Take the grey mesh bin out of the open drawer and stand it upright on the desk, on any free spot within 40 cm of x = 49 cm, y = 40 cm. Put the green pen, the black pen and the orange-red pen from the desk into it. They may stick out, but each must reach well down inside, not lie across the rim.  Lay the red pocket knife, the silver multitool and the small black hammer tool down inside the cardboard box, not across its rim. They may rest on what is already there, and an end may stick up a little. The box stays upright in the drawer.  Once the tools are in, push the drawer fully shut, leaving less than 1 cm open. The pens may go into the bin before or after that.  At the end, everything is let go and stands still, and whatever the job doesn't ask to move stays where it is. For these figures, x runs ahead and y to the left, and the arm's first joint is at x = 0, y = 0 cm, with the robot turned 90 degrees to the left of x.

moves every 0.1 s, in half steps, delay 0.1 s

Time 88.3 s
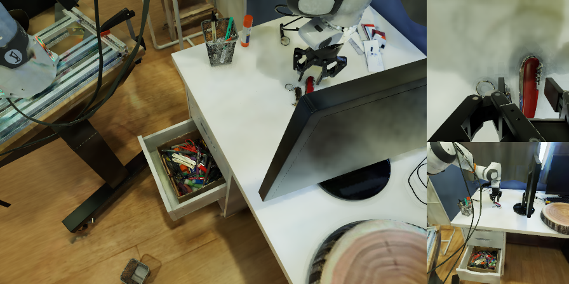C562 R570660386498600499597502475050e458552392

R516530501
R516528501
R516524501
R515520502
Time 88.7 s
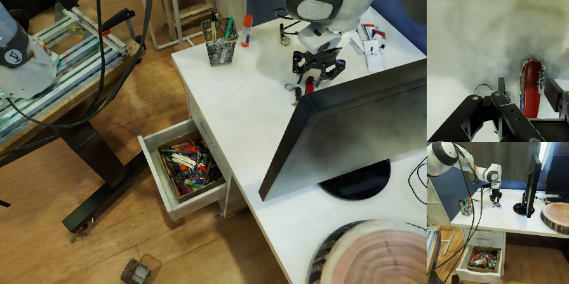C562 R570662386498600499597502475050e459554391

R515516502
R515514502
R513512501
R513512501
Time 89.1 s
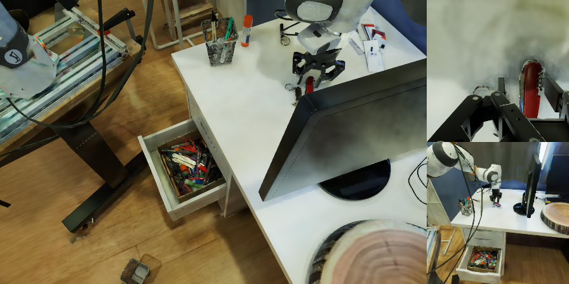C562 R570663386498600499597502475050e459556390

R510512499
R508510498
R504506498
hold
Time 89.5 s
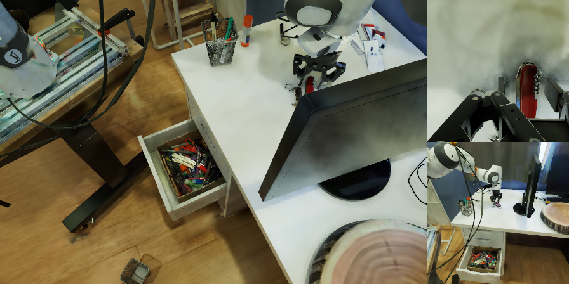C562 R571664386499600501597501474050e459557389

hold
hold
hold
hold
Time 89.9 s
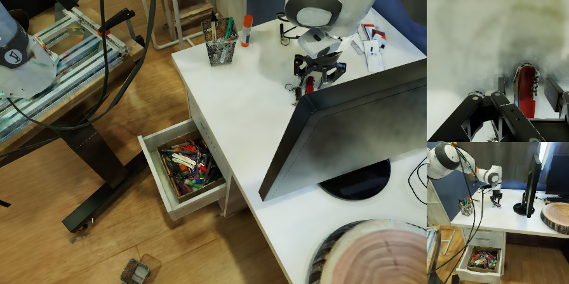C562 R572665386500600501597500474050e459558389

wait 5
R496498500497500501460
R497498501497500501460
R497498501499500502460
R497498501500500500465
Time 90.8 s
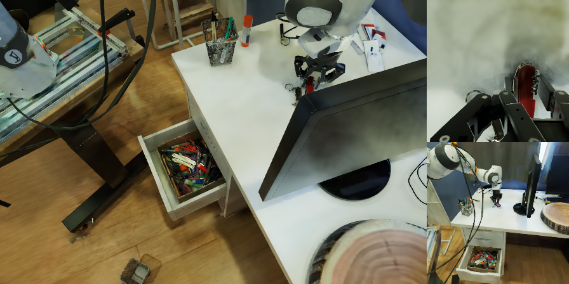C562 R572665386500600500597500474030e459558389

R497500501499500502475
R496500500499500502476
R497500501499500502476
R497500501500500500476
R497500501
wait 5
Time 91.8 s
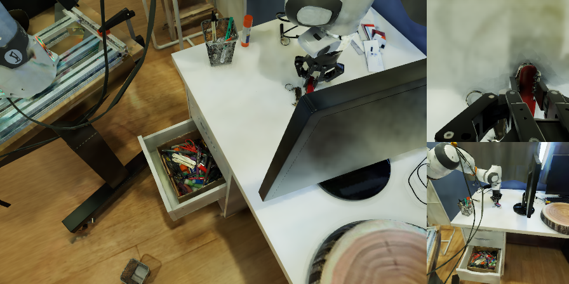C562 R572664386500600500597500474024e459558389

hold
hold
hold
hold
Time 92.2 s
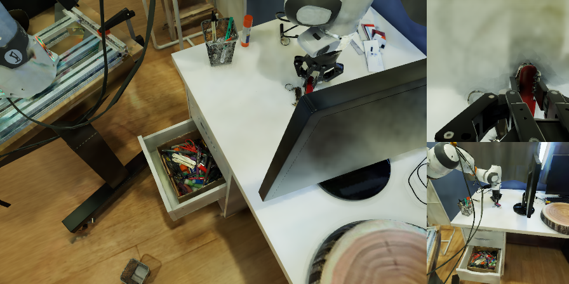C562 R571664386500600500597500474024e459557390

hold
R501488498
R501476498
R497444498500492500490
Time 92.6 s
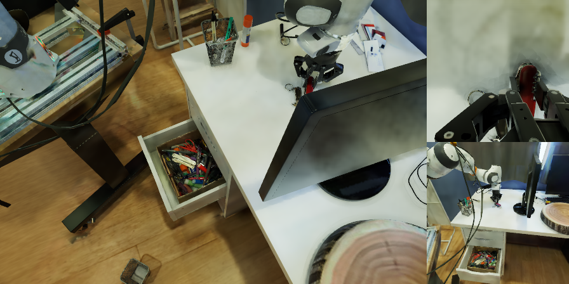C562 R571664386500600500596500474024e459557390

R493414500502486501490
R470402495502474501490
R444400488503466502490
R397422475502460504490
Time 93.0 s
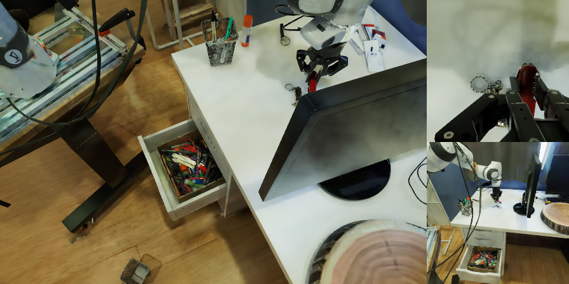C562 R571656385500600499598499480024e458547392

R359444465502456504490
R323468458501452506490
R286490449501452510490
R254514436499452513490
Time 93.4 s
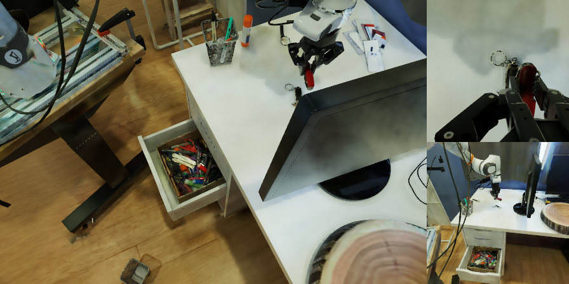C562 R561644381505600500600495502024e452527396

R233530428499454516490
R226534428498454518490
R234524433500452514490
R265502445500450507490e413384443
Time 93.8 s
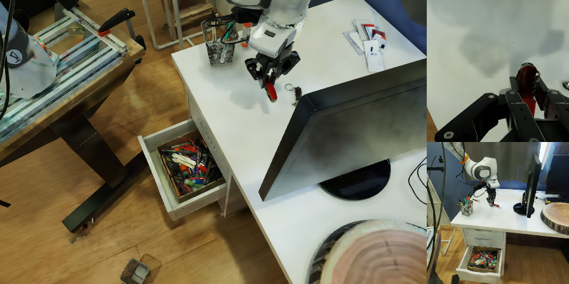C562 R529648371499600498597501523024e442509395

R304478458503448499490
R331468464505448496490
R345468461506446494490
R358492455506444494490
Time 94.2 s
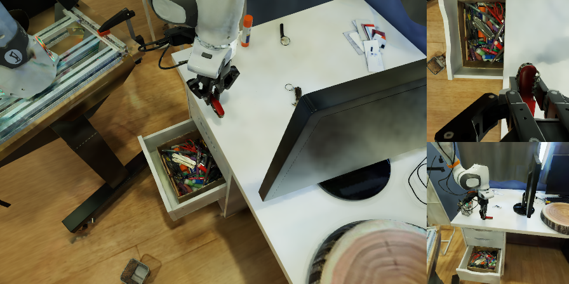C562 R494651362494600496589507545024e432496389

R367516451506442494490
R396556455503440495490
R424586456503440495490
R461624464502442494490
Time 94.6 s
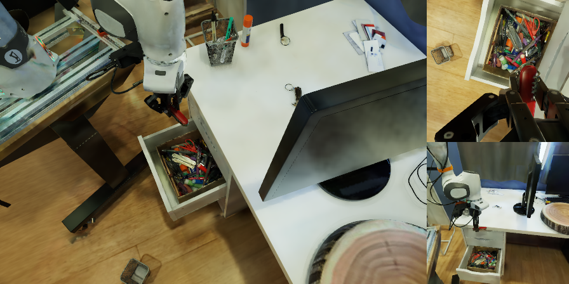C562 R469656356494600496572507569024e429492380

R490658467502446494490
R516686475502450497490
R533706481502452497490
R547718485503462495490
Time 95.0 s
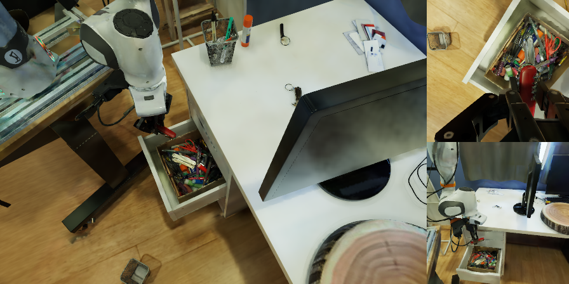C562 R459674352495600494549507587024e442506367

R552724486503472495490
R550724484503484492490
R551722483503492492490
R550706482503498492490
